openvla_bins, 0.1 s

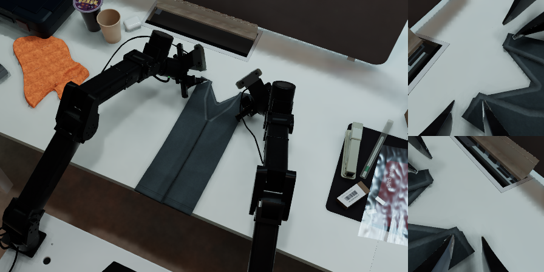R 135 -130 1490, -37 -44 82, 83 -56 8, 31. L -4 -185 1514, 80 9 59, 11 95 -30, 32. Camera 1253, 1 -50 -87

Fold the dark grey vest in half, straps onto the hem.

128 130 130 128 128 128 91 128 129 131 128 128 128 94
